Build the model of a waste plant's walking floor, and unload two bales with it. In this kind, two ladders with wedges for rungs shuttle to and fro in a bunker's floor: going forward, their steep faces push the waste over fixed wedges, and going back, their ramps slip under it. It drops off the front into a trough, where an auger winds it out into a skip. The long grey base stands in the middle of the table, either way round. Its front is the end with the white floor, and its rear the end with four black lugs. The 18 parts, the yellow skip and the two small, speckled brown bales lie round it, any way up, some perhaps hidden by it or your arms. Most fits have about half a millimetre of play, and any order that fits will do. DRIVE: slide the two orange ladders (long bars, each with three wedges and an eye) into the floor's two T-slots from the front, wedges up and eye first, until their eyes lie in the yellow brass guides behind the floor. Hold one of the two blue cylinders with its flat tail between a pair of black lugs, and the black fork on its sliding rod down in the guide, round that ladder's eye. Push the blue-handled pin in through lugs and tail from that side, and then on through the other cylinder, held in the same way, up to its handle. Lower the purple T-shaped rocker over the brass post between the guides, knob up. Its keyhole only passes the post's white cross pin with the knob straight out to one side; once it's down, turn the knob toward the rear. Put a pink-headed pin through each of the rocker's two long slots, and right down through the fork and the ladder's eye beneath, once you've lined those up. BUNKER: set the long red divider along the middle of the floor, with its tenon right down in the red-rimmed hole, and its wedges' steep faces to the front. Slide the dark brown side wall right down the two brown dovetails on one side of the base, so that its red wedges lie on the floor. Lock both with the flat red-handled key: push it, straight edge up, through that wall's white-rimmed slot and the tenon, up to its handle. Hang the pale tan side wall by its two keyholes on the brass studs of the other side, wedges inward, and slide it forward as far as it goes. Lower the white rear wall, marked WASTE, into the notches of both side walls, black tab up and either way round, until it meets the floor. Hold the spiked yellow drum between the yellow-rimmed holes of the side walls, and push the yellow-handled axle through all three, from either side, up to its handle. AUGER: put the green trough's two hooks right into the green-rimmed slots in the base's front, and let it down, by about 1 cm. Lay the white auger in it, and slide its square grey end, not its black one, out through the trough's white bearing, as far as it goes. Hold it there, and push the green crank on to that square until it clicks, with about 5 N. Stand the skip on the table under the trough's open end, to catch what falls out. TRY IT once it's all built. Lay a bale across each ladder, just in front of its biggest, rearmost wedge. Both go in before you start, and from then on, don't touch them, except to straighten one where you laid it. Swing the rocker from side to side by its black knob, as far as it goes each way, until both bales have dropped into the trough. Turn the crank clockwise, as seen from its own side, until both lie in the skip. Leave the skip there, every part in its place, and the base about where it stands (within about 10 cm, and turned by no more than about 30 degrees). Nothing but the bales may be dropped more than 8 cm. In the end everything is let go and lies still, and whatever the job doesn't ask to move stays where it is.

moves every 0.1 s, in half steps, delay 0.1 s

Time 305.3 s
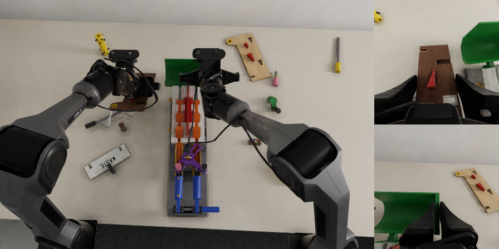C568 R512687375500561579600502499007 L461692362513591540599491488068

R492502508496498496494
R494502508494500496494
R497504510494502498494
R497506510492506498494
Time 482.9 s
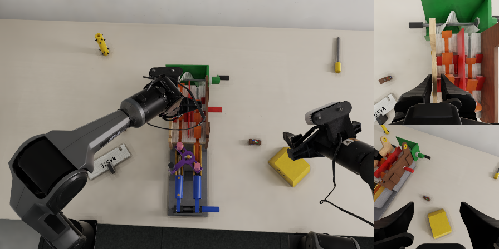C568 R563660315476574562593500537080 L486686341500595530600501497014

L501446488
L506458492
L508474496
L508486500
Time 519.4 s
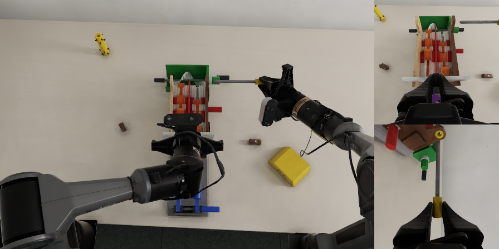C568 R549678358451543576500413549016 L497675319501576565600500498010

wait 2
L500506500
L500512500
L500510500
L502512500
L502514500
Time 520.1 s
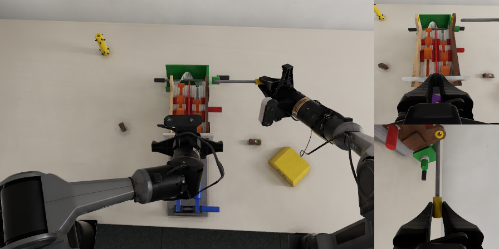C568 R549678358451543576500413549016 L497676319501576565600500498010

L500512500
L500506500
L500504500
L500504500
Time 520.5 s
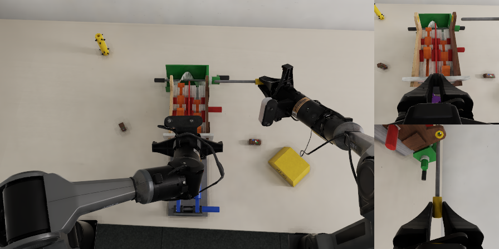C568 R549678358451543576500413549016 L497677320501576565600500498010

L500504500
L500504500
L500504500
L500504498
L500504498
L500504500
L498504500
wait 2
L500502498498500500514
L500502498500500500514
L500500498500500500511
L498494500
L498494502
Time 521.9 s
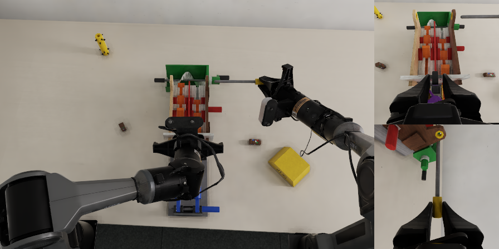C568 R549678358451543576500413549016 L498679319502576565600500498022

L498494500
L498494500
L498494500
L498494500
L498496500
L498496502
L498496502
L498496500
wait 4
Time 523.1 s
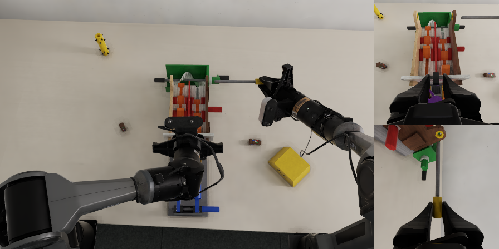C568 R549678358451543576500413549016 L497678319501576565600500498022

hold
L501488490500500500516
L501478478500500500516
L500468470500500500508
L504462466
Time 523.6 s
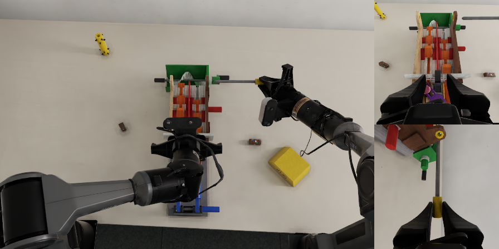C568 R549678358451543576500413549016 L496677318500576565600500499037

L503452478
L501442490500500494500
L493432528500500494500
L487424561498502492500
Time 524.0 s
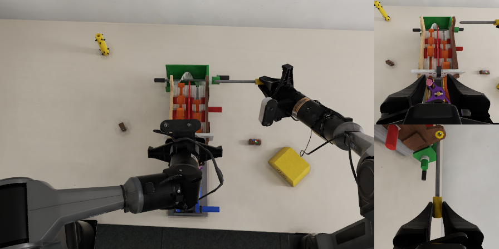C568 R549678358451543576500413549016 L496669315501576565600499499037

L484436583498508494500
L487450587500514496500
L494464584502520498500
L505474560502518496500
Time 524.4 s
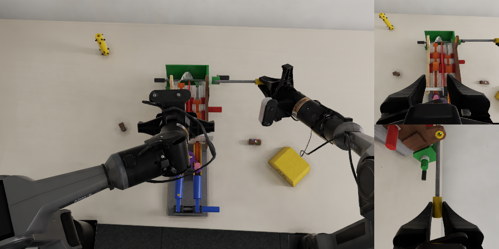C568 R549678358451543576500413549016 L491661327502577563600499498037

L507482562504522496500
L506488572506526496500
L505492586508530498500
L510492568508524498500
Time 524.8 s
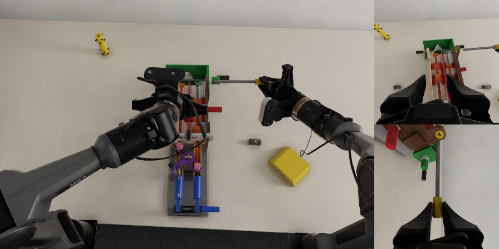C568 R549678358451543576500413549016 L489659337509577563599499488037

L510502568510524497500
L506512574510524495500
L503516588512528495500
L504514566510522497500
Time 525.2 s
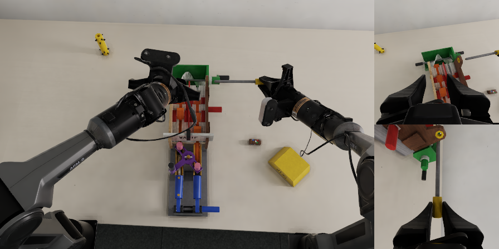C568 R549678358451543576500413549016 L487660349517575564597499476037

L499518564512518495500
L492520569514516493500
L484528581516516493500
L489524561512512495500
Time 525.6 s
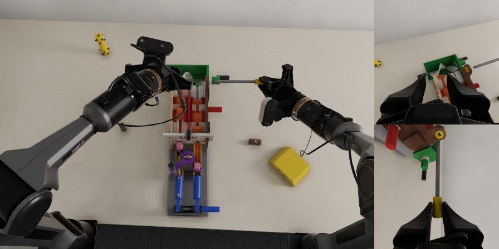C568 R549678358451543576500413549016 L485663359524571566595499467037

L483524557514506495500
L475526559514502493500
L466530570518502491500
L473524556514502493500
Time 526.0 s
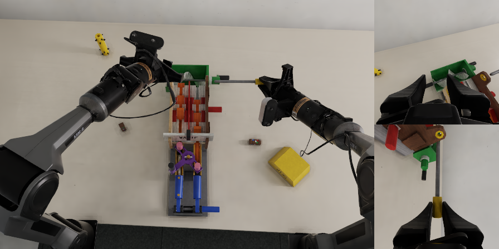C568 R549678358451543576500413549016 L480667368527567569594499465037

L467524552514498495500
L459524554514492495500
L449528559516490495500
L461522548514492495500
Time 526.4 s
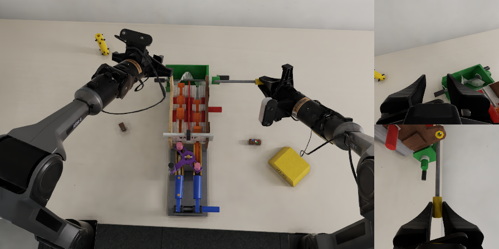C568 R549678358451543576500413549016 L473672376527563573594499466037

L456524542512490495500
L446524545514486495500
L438530547514484495500
L450522539512488497500
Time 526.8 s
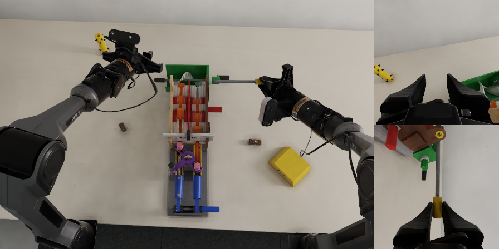C568 R549678358451543576500413549016 L464676382522558578596499473037

L446524535510486497500
L440526533510482497500
L430530536512478499500
L443524529510482499500
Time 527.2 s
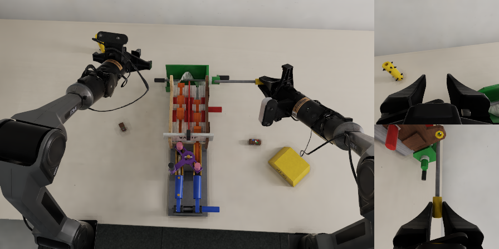C568 R549678358451543576500413549016 L455681387516555582598499481037

L439524525510482499500
L433528526508480500500
L423532526508476502500
L439526521508480502500
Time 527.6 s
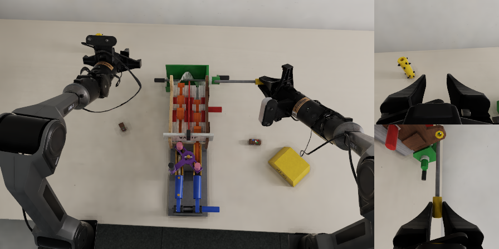C568 R549678358451543576500413549016 L445685390508553584600500491037

L441524519508482502500
L445524517506482500500
L447524517506482500500
L451522515506484502500
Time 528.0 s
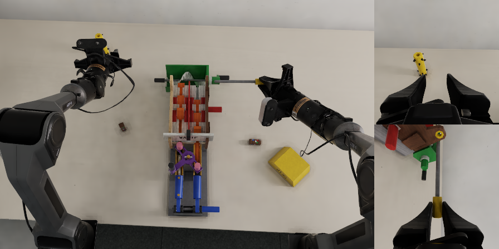C568 R549678358451543576500413549016 L436690392499552585600500501037

L461516514506486502500
L471512518506490502500
L477510521506494502500
L481506525506494502500
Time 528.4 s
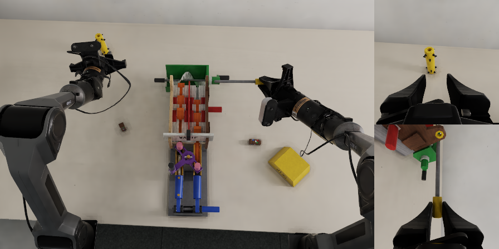C568 R549678358451543576500413549016 L430694393494553585600500507037

L483502527508496502500
L485500527508496502500
L485500527508496502500
L487498525508496502500
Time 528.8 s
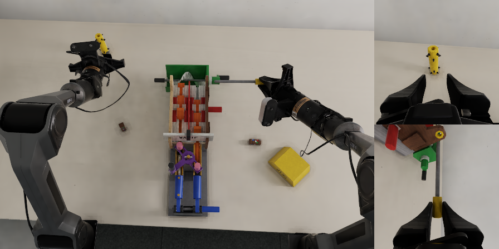C568 R549678358451543576500413549016 L428696395492553585600500509037

L491494521508496502500
L493492516506496502500
L493492514506498502500
L495492512506498500500
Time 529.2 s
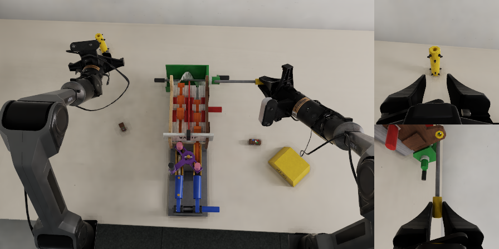C568 R549678358451543576500413549016 L427696396491552585600501510037

L497494512506498500500
L497494510
L496494508
L498496504
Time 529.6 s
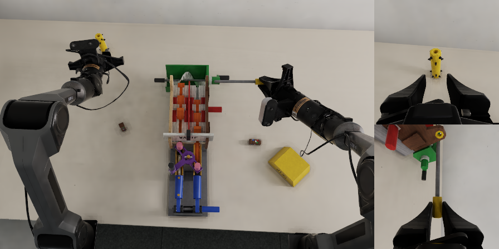C568 R549678358451543576500413549016 L427696398491551586599501510037

hold
hold
hold
L499510514
L497516528
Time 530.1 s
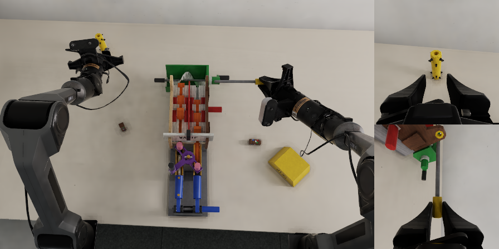C568 R549678358451543576500413549016 L427696398490550586599501511037

L497514524
L499516522
L499516520
L501514514
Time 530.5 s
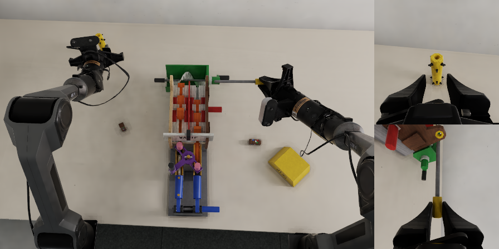C568 R549678358451543576500413549016 L426697403490548587599500512037

L501516512
L501516512
L501516512
L501514512
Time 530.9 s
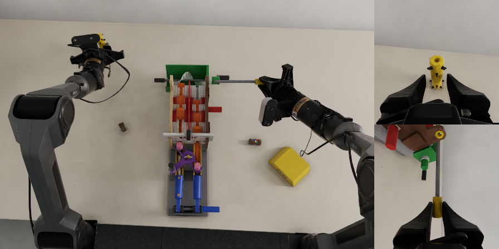C568 R549678358451543576500413549016 L426699406490548587599500512037

L501514512
L501514512
L500512508
L502510502
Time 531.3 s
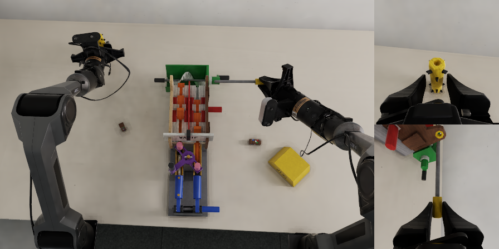C568 R549678358451543576500413549016 L426700408490548587599499512037

L502508498
L502506498
L502506498
L502506498
